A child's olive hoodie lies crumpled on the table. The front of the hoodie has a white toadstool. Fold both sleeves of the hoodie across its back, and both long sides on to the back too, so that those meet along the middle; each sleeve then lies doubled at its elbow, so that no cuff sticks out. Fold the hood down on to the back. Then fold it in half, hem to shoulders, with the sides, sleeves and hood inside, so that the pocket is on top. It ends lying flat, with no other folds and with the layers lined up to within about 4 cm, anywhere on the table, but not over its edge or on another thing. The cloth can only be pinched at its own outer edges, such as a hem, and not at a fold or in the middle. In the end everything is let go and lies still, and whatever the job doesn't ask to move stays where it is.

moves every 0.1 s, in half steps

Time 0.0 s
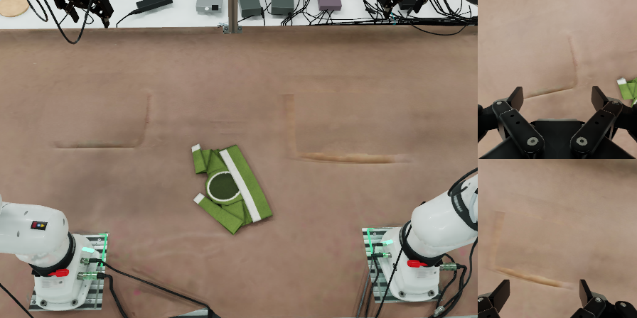C563 R616676452502600498598498522088e630617337 L399680447500600505597501478088e376616326

R482514481500498500495 L516512491500512500500
R464526461502498501495 L531526482497524501500
R453534452502498501495 L539532478497530501495
R444538436503498502495 L548538472498536499491
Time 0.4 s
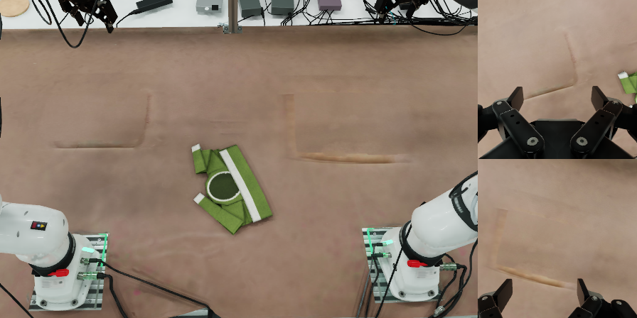C563 R611680449502600497597499524083e630617335 L402684445500600503595501469085e377616326

R442536425 L551538471500540500491
R449530425506500502500 L544534470500536500500
R449532422508500503500 L547534466501538498500
R448534419508500503500 L546532464499540497500
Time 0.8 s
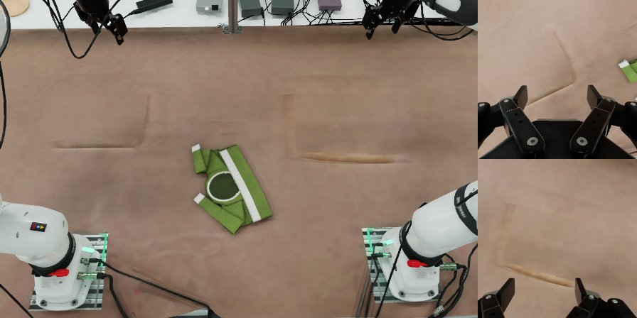C563 R603685441502600498597499526078e630615328 L409690442500600502588501452079e378616325

R454532426506500502500 L542528463499536497500
R452536424506500502491 L544528460499538497491
R449538425506500502491 L547528459501540496491
R453534430506502502491 L544524460501536496492
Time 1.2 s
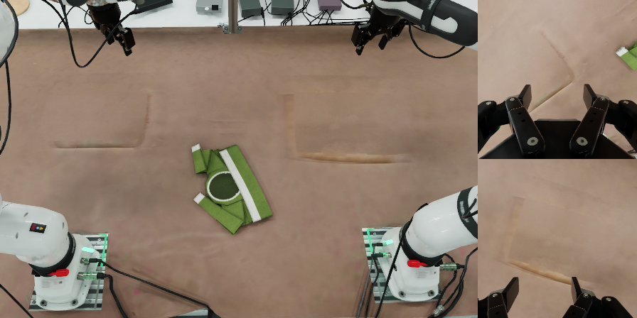C563 R595691432502600499596499527070e632614320 L416696439499600500577500436070e379616325

R450536428505502503495 L545526458501538496495
R448536427507502504500 L546528456501538496500
R452532432507502504500 L542524459502536494495
R448532427507500504495 L546526456502538494500
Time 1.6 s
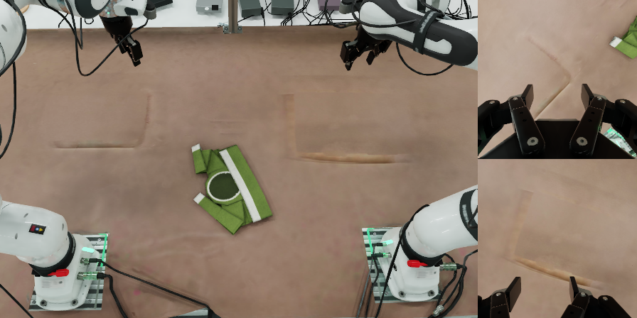C563 R588697424502600501596498529065e632613315 L422702435500600499564499423065e380616324

R445534424506500506495 L546526456501540496500
R449530429506502506495 L542524459501536496500
R447532428506502506495 L545524458501536496491
R445534427506502506500 L547528459500538493491
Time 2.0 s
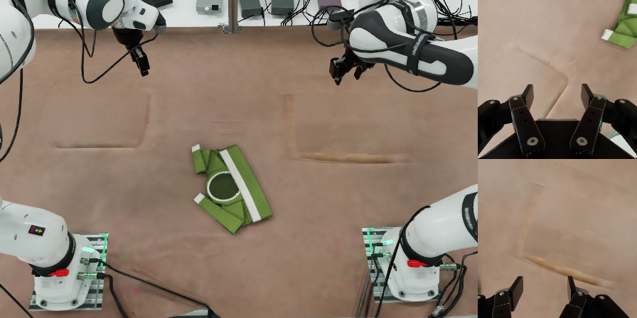C563 R580703415501600502595498530058e633613310 L429707430500600497549498413061e380616324

R452530432504502505500 L543526461500536493492
R449532429504502505495 L543528461500538493496
R447532428506502506500 L546530461500538493500
R451530433506502506500 L543526464501536496500
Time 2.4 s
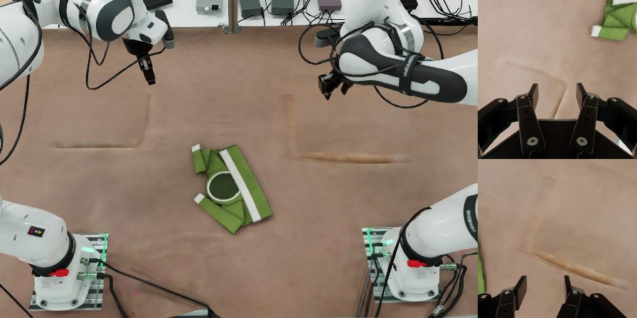C563 R571709407500600503595499532051e633613307 L435712426501600496532496405053e381616323

R450532431506500506495 L548530465499536494495
R450532428506500506500 L551532464499538494495
R453528434504502505500 L547532469500536493495
R452530432504502505495 L549536470500538493495
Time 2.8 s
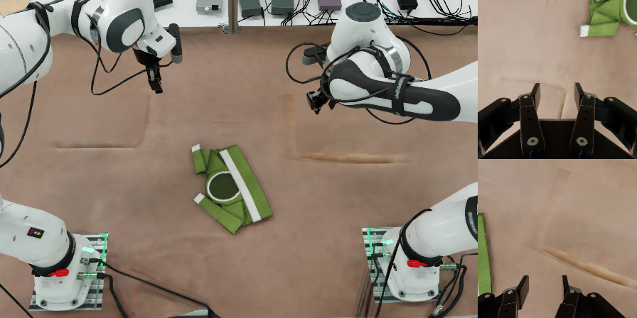C563 R563715398499600505594499533046e634613305 L441716421501600496515495401047e383616323

R448532431506502506500 L552540470498540492500
R453528437506502506500 L548536472497536493500
R451530433507502504495 L552538472497536493495
R450532431505502503500 L555538472497538493500
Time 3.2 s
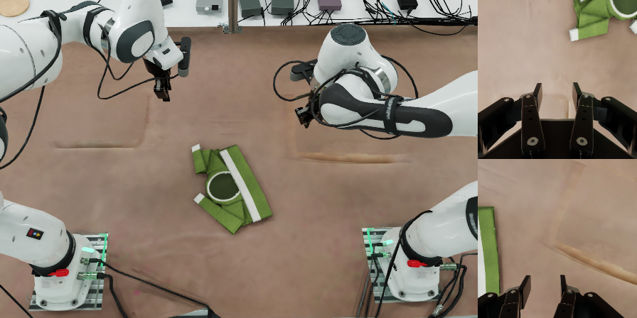C563 R555721390499600506594499535039e633614304 L447722417502600494496494400041e384616325

R454528436504502505500 L552536472498536492500
R453532434504502505500 L553538471498536492500
R450534435504502505500 L552538470498538492500
R452532442504502505500 L548534472498536492500
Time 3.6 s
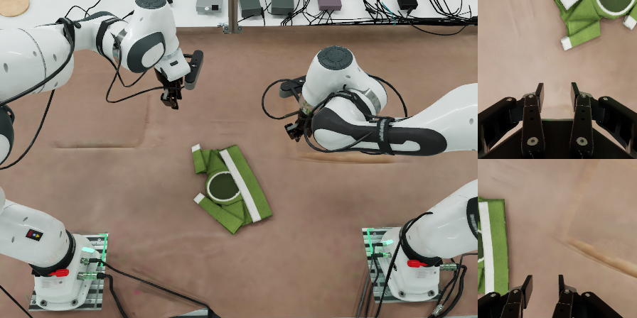C563 R548725381498600509593499536037e632614303 L454727413502600493478494403038e386617327

R448538438 L552536470498538492500
R443542438501500506500 L554538469498538492500
R445540442 L551536471497536493500
R442544439 L552538470497536493500
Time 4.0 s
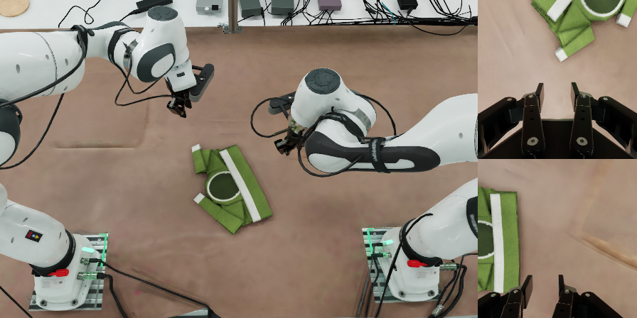C563 R541731372497599510593499538037e630614303 L461733409503600491460493408038e388618329

R440544438501502503500 L553538471498538492500
R444540443 L548534475498536492500
R444542440502500504500 L549538473498538492500
R442542442 L551540471498538492500
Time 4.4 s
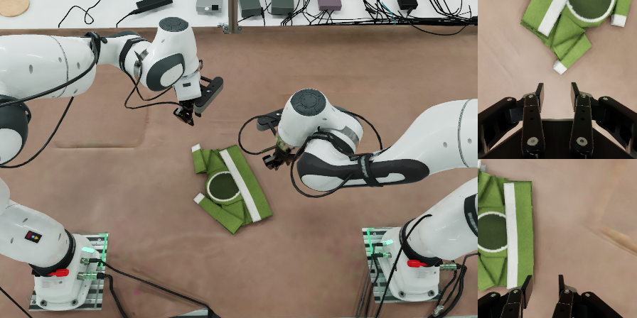C563 R532736363495599510592501538037e626614306 L467738405504599490444494417038e390620332

R449540451 L548536475498536492500
R447544450504500501500 L548540475498536492500
R444546448504498501500 L549544477500540493500
R443542452 L545540480500536493500
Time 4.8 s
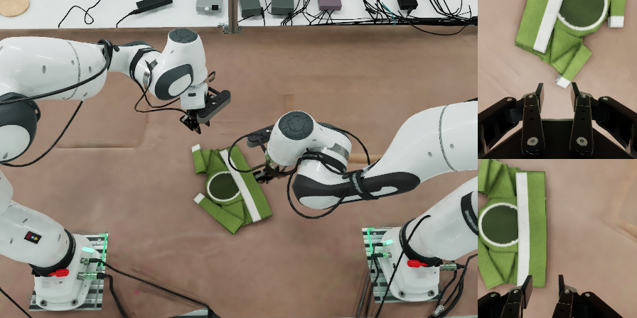C563 R526743355495599512592500539037e622614310 L473744400505599488430495428038e393622335

R441550451503498502500 L544546481500538493500
R439556454 L543548483500540493500
R444554458 L539546488502538494500
R446564459 L538550490502538494500
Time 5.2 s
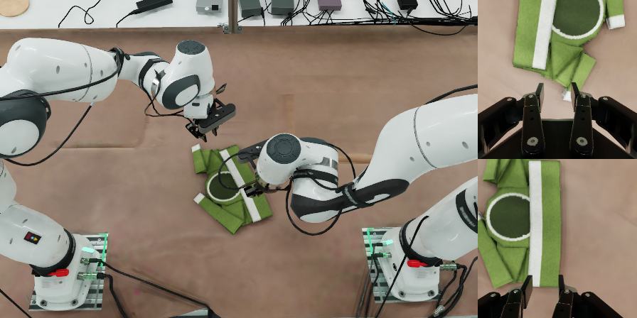C563 R520751348494599514591499540037e615615317 L478751396506599486419497442038e395624339

R448570463499500502500 L539554492502540494500
R451570465 L538552494502538494500
R460564470 L536552497502528497500
R466554479 L533550501502518497500
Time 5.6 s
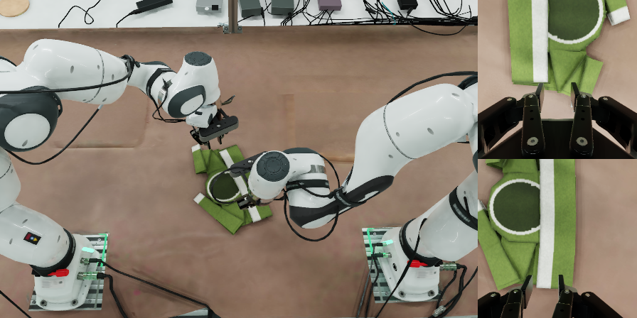C563 R515761343494599514591499541037e607619326 L482759394506599485411498455038e398628344

R472542488 L531544501502512497500
R476532493 L528538502502508497500
R479526495 L524530504503508499500
R482520495 L520524506503506499500
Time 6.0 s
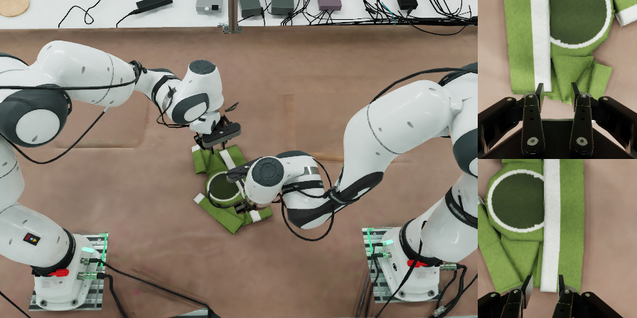C563 R513766342495599513591500541037e603622331 L484765392507598484410499457038e400631347

R482516495 L519520508503506499500
R483514496 L518518509
R483514496 L515518510
R483516496 L516520508
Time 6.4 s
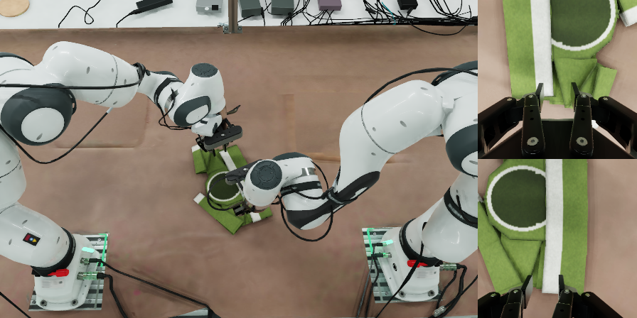C563 R513768341495599513591499541037e601623332 L485768392507598483409499458038e401632349

R485512497 L513516509
R486508500 L512510511
R487504501 L511504512
R487502501 L510502514
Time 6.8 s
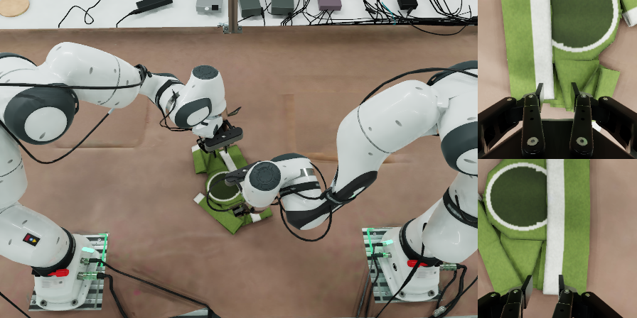C563 R512769341495599513591500541037e600623333 L486770392507598483409499459038e401633350

R487500501 L508500513
R488500499 L508502513
R490500501 L508502510
R490500501 L508502510
R490500501 L508502510
R490500501 L508502510
R490500501 L508502510
R490502501 L508502510
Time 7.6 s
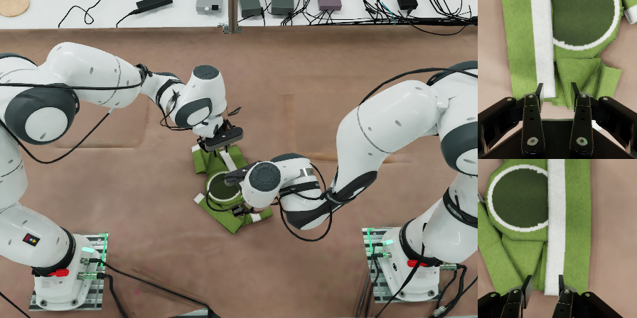C563 R511769341494599514591500541037e600624333 L486770392507599484408500460038e402633350

R493502500 L507502507
R496502499 L504502505
hold
hold
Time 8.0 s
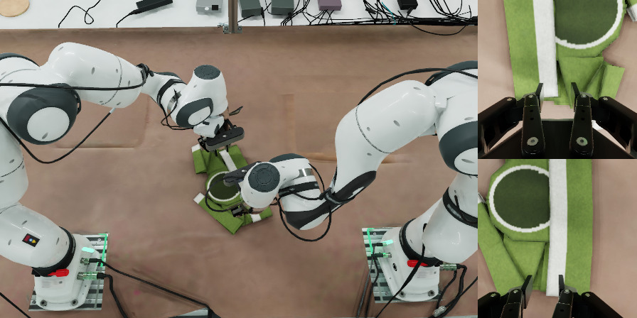C563 R511770341494599514591500540037e599624333 L487770393507599485408500460038e402634350

hold
hold
hold
hold
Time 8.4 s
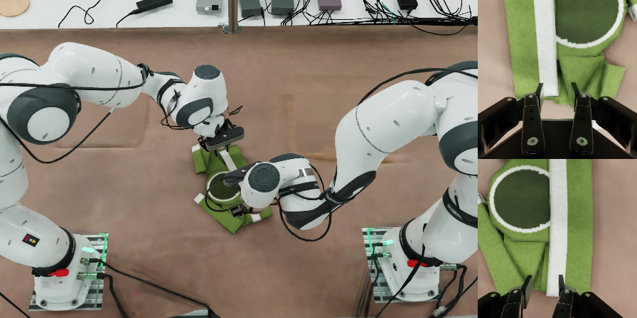C563 R511769341494599514591500540037e599624333 L487770393506599485409500459038e402634350

R503506502500500500495 L504504501500500500493
R507510504500500500495 L506508502500500500493
R509514504500500500495 L509514504500500500494
R511514502 L509514504
